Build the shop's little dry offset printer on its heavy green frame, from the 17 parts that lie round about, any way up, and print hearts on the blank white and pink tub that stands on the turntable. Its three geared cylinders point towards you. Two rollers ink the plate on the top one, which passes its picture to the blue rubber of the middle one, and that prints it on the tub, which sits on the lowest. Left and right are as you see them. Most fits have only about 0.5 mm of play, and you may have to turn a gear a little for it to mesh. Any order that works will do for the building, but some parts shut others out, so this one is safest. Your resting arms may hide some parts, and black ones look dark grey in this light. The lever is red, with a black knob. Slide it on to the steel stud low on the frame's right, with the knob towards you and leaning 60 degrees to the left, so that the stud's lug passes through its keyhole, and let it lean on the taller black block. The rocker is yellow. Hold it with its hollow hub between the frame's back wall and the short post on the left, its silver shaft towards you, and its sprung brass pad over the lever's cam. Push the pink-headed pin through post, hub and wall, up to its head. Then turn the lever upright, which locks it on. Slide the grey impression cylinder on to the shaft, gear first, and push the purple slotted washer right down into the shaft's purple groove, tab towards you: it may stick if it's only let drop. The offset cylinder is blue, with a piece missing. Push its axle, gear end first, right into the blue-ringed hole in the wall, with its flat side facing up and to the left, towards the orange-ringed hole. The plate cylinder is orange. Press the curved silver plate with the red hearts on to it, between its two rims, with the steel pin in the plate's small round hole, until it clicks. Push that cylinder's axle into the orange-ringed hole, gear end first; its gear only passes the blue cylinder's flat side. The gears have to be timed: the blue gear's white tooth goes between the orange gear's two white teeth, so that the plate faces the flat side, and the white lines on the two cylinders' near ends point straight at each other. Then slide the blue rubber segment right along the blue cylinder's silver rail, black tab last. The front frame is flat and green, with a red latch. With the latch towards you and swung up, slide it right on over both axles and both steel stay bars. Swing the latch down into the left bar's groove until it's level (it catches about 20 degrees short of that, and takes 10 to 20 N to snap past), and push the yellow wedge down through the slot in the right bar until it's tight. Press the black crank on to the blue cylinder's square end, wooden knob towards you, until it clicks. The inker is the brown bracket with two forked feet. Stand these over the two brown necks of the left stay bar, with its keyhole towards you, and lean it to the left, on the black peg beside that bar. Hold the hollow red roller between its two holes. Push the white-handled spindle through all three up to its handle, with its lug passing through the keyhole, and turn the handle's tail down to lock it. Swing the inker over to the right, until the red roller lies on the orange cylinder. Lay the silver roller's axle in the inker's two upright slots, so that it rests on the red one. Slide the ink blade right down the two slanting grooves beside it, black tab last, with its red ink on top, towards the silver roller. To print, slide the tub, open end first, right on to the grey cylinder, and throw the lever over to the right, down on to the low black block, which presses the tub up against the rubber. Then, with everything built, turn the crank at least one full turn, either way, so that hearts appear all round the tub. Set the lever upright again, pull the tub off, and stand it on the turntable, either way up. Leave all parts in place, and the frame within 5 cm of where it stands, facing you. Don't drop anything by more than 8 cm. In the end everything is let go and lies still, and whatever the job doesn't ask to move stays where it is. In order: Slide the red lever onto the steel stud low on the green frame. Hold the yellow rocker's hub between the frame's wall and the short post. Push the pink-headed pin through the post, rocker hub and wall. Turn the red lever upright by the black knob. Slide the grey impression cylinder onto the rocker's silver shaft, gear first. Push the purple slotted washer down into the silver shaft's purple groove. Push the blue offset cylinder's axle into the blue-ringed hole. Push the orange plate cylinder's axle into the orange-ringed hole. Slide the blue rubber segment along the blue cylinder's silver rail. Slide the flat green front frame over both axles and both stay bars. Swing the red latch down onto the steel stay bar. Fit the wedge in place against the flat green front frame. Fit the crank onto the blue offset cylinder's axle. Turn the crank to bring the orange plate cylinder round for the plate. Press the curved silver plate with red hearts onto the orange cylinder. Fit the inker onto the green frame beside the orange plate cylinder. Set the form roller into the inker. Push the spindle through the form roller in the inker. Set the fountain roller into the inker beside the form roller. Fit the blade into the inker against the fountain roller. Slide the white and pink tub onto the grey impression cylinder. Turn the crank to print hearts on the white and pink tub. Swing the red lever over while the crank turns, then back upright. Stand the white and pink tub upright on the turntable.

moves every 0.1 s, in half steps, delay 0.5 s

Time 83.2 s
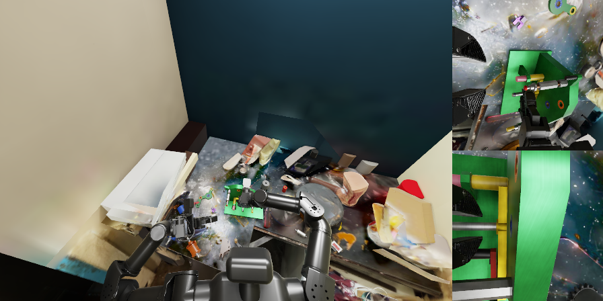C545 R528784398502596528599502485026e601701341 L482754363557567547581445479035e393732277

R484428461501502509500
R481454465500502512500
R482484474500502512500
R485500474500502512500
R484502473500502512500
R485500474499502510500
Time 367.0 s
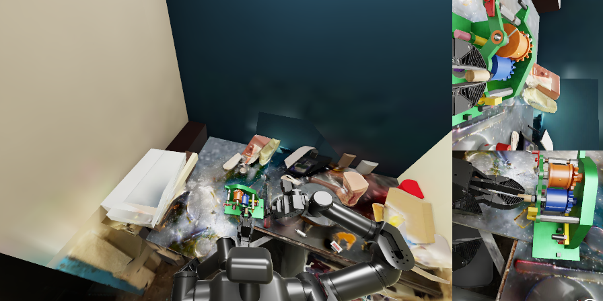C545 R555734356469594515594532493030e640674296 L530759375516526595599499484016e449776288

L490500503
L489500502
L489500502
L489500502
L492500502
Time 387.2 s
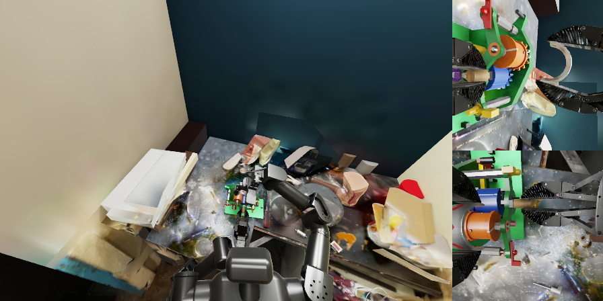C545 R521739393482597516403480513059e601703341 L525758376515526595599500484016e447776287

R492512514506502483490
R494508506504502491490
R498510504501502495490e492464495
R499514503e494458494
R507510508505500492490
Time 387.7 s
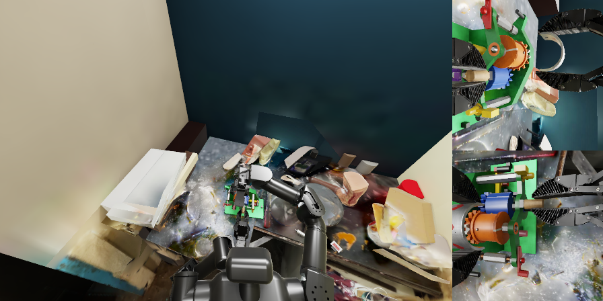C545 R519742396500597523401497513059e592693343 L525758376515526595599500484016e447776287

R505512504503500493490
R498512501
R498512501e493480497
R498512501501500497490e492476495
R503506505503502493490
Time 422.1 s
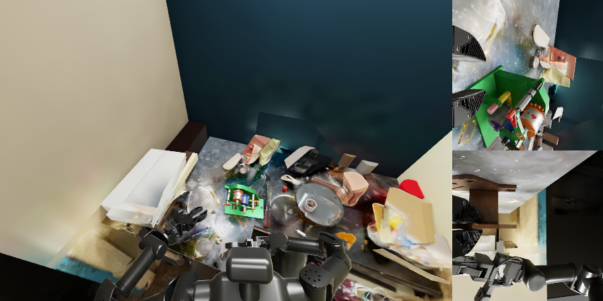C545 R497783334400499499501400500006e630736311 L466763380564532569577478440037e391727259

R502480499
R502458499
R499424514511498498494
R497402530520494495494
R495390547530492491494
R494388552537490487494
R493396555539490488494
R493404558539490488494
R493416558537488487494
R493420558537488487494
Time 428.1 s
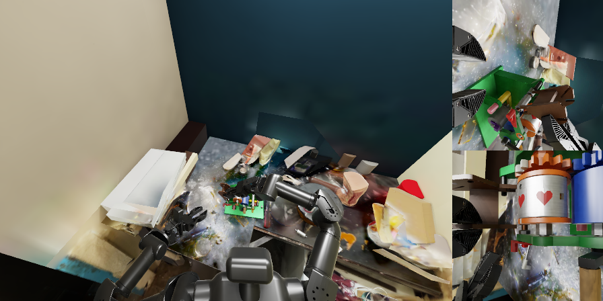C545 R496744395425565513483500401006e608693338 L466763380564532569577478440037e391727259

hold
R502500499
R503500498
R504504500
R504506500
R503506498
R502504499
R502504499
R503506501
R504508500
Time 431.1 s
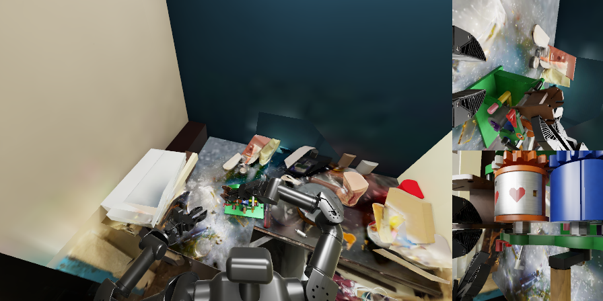C545 R498749394425564515482502402007e612697336 L466763380564532569577478440037e391727259

hold
R500500500500500500522
R500500500500500500522
R500500500500500500518
R500500500500500500508
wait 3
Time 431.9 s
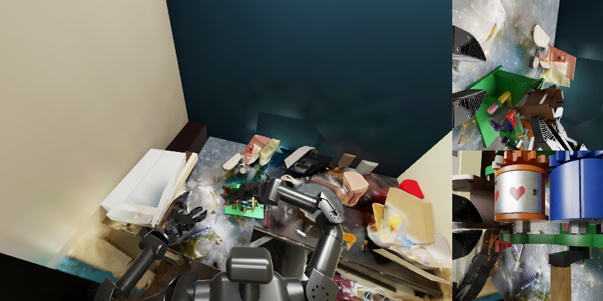C545 R498749394425564516482502402020e613697336 L466763380564532569577478440037e391727259

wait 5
R517488497
R531474493
R533452497
R527438495
R518450499503500501524
R512468500503500501524
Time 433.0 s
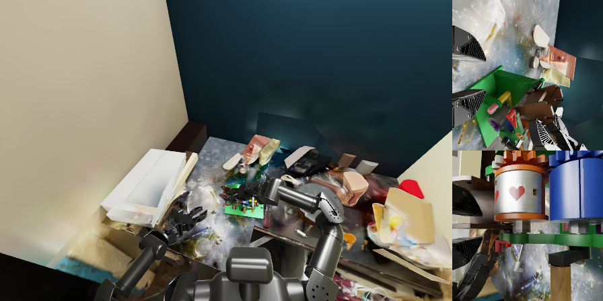C545 R500749393425564515482502402028e614696335 L466763380564532569577478440037e391727259

R503486498500500500518
R500492500500500500507
hold
hold
hold
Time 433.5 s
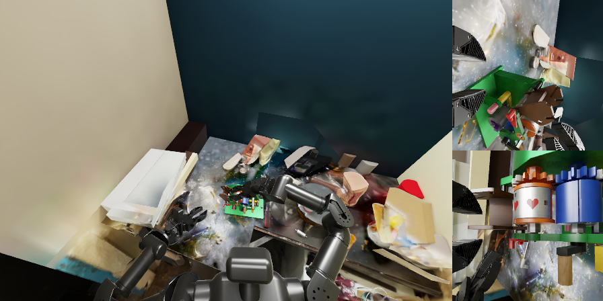C545 R506739392425564516482503402045e618692332 L466763380564532569577478440037e391727259

R498500497498500501500e500500500
R499506487491500505500e503504498
R499510475482502509500e509512495
R503518466473502514500e515518494
R500516458467502519500e519524489
R504514456461506524500e524528486
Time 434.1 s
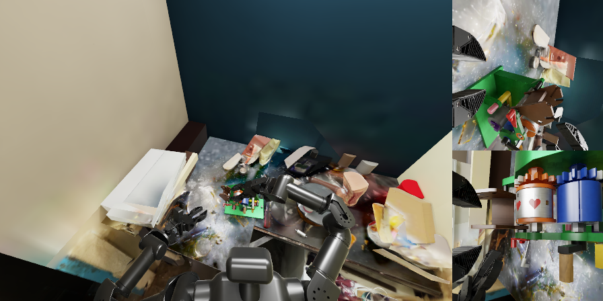C545 R506738392425564515482502402051e619692331 L466763380564532569577478440037e391727259

R505508453455508527500e526532482
R508498455451508531500e529534478
R511488463449510535500e530536475
R517482478446516539500e532536472
R524474493445520540500e533536469
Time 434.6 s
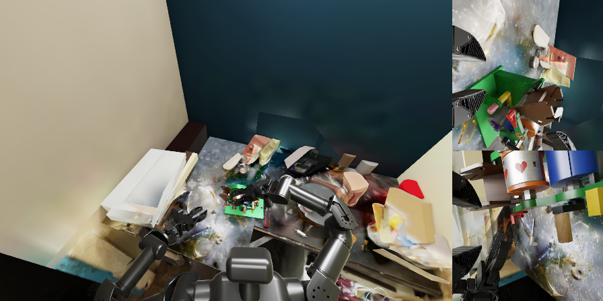C545 R505739382416554501482474405051e622696329 L466763380564532569577478440037e391727259

R535472507446522542500e533534466
R543468525447526543500e531532463
R556474543447530541500e530530461
R568480555450530541500e528528460
R581490566454534539500e528526460
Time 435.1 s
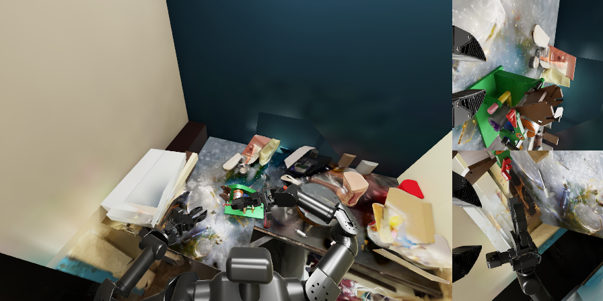C545 R507733373402520493491429430051e629704323 L466763380564532569577478440037e391727259

R592504573454536537500e526522459
R599512572458536535500e525518460
R602524569462536530500e520514463
R602532562467534527500e518512464
R597536554471532522500e515510467
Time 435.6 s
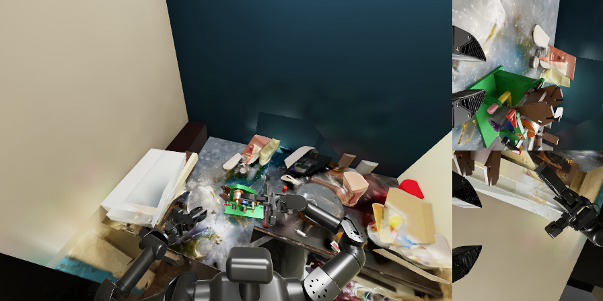C545 R522723385404482519512406469051e637711314 L466763380564532569577478440037e391727259

R588538545475528517500e512506474
R573534533480522514500e510504478
R553528522485516509500e507504484
R533520513491510505500e506502490
R514510503e502500496
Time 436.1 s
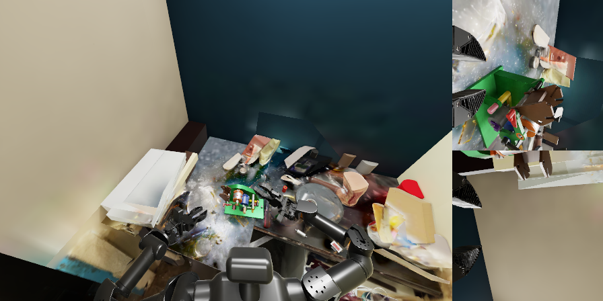C545 R548727403423468555534406493051e642714305 L466763380564532569577478440037e391727259

R503506501
R503504501
hold
hold
hold
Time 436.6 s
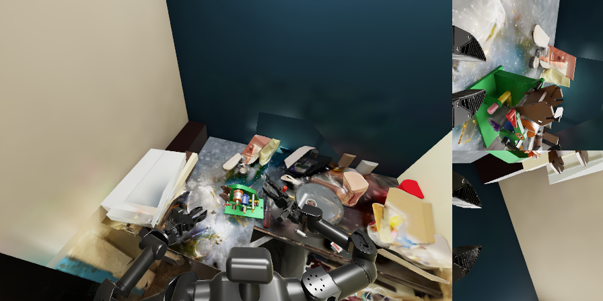C545 R560731408433469567541409498051e643715301 L466763380564532569577478440037e391727259

hold
R502500503498502504500e500502500
R505494513496504509500e498506504
R511488522493508520500e493512509
R518484534490514529500e489518513
R527490545487518536500e486526515
R535496551483520545500e482534517
R547514556479524550500e480540517
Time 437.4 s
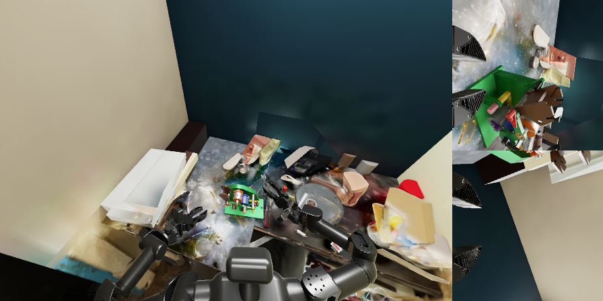C545 R561731409435468569543410499051e643716302 L466763380564532569577478440037e391727259

R561534555475530552500e479544515
R568556552472532554500e477548512
R573580545467534554500e475552508
R579604534465538554500e474554504
R575622520464538552500e474554499
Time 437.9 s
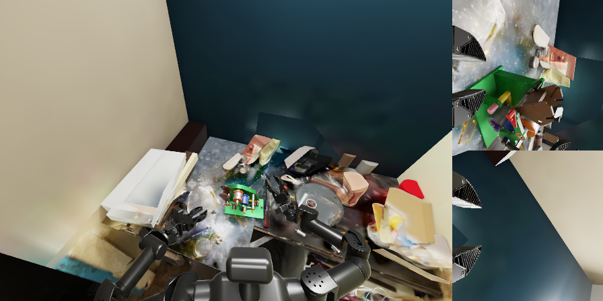C545 R571728422463459584573432499051e640723305 L466763380564532569577478440037e391727259

R566638505461536549500e474552495
R558642488463534543500e476548491
R546638475465530539500e478544487
R533628469467526534500e480540486
R523608468471522526500e484532489
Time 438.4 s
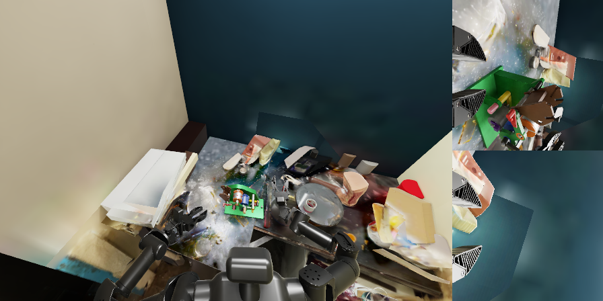C545 R592750433511481597595473484051e634734306 L466763380564532569577478440037e391727259

R514580473479516520500e488524491
R508548481488510512500e491514493
R502518492496504505500e496506498
R499504498
hold
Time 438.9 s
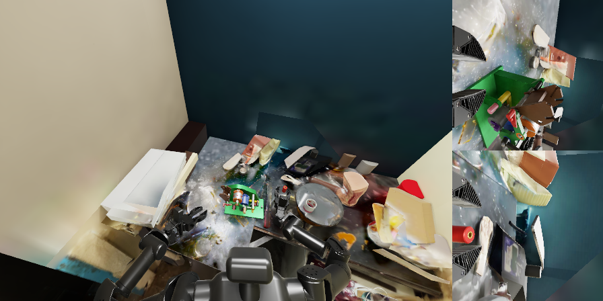C545 R604783427537519591593497462051e629744304 L466763380564532569577478440037e391727259

hold
hold
R502504511
R505508520
R509506523
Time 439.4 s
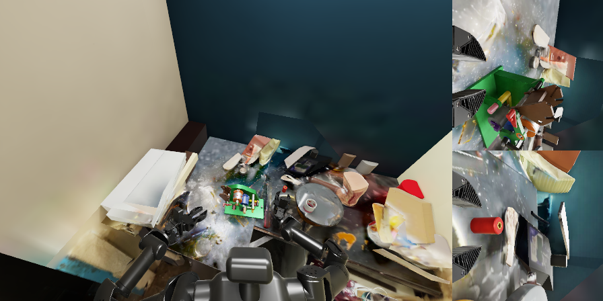C545 R605789425540525588591500458051e628747304 L466763380564532569577478440037e391727259

R509504523
R505502513
R504502511
R505502516
R506502518
R506500515
R505502513
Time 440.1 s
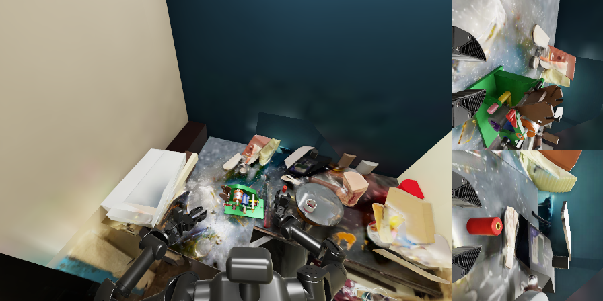C545 R607791429540526588591500459051e626748305 L466763380564532569577478440037e391727259

R505502513
R503500512
R504500511
R502500511
R503500510
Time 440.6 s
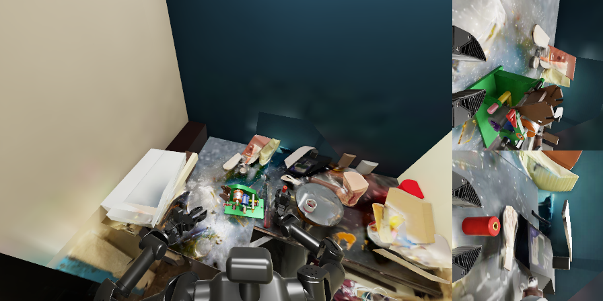C545 R608792432540526588591500459051e624748307 L466763380564532569577478440037e391727259

R502500511
R503500510
R503500510
R503500510
R503500510
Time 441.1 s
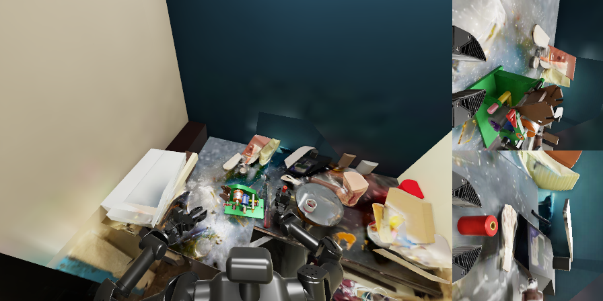C545 R609793435540526588591500459051e623748308 L466763380564532569577478440037e391727259

R502502511
R502500511
R501500506
R500498504
hold
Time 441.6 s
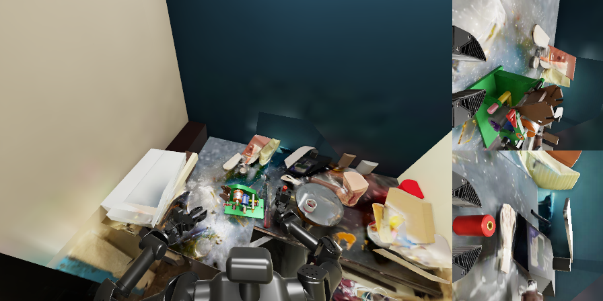C545 R610793437540526588591500459051e622749309 L466763380564532569577478440037e391727259

hold
hold
hold
hold
hold
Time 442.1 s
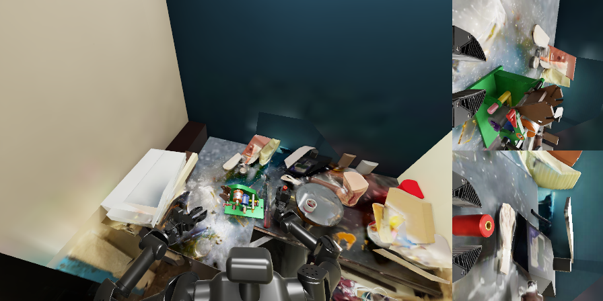C545 R610794438540526588591500459051e621749309 L466763380564532569577478440037e391727259

hold
R500500500500500500460
R500500500500500500460
R500500500500500500460
R500500500500500500471
R500500500500500500471
R500500500500500500471
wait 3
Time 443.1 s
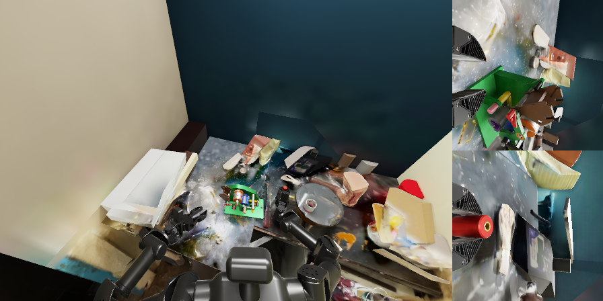C545 R610794438540526588591500459030e622748310 L466763380564532569577478440037e391727259

hold
R500480500
R500458500
R489432497502492492490
R477418493501484483490
R464420487500476477490
R456424484501472474490
R455434483501472474490
R455440483500474472490
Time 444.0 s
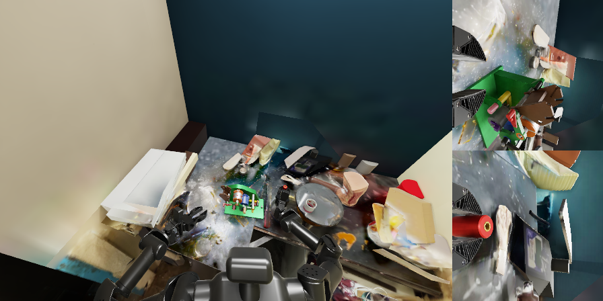C545 R609787438539526589592498461030e625745309 L466763380564532569577478440037e391727259

R458444483500474472490
R456446484501472474490
R458448483500472472490
R456452482500474472490
R456452482501474474490
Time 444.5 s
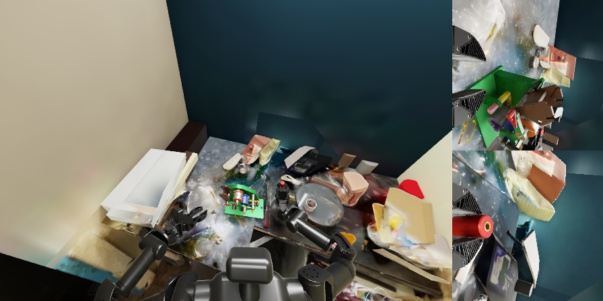C545 R599771434523520595595475482030e634735306 L466763380564532569577478440037e391727259

R456454482499474475490
R459456482500474472490
R458454483502472473490
R458458483501474474490
R459462482500474472490
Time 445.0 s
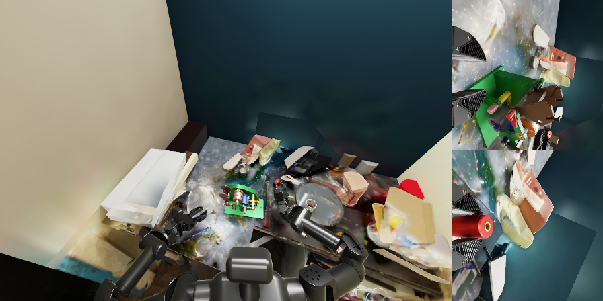C545 R588760430505518598589455504030e639726304 L466763380564532569577478440037e391727259

R456460482501474474490
R459462482501474474490
R466470486501478478490
R475478489501484483490
R478484490501486486490
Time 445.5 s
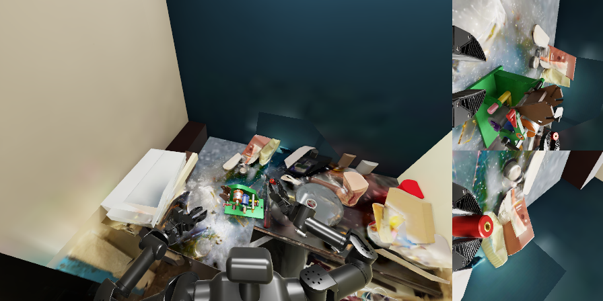C545 R575750425483521596569433527030e642719302 L466763380564532569577478440037e391727259

R481484492500488488490
R481484492500488488490
R479484492501486486490
R477484488500486484490
R483486491502488487490
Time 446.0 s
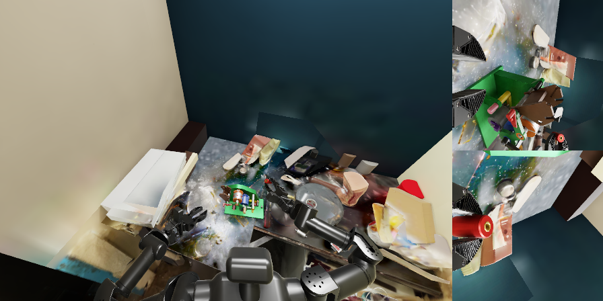C545 R567744422469526591549422539030e643714302 L466763380564532569577478440037e391727259

R479484492502488487490
R478488490501486486490
R473484490501484486490
R479488492500488488490
R479488492500488488490
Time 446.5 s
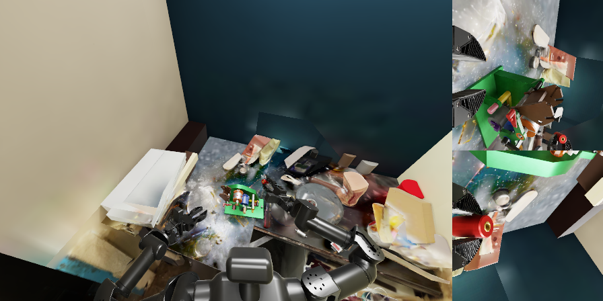C545 R561741420462531587534417544030e643712302 L466763380564532569577478440037e391727259

R473488490501484486490
R471486490501484486490
R481490492501488490490
R480490493500488488490
R479494492500486484490
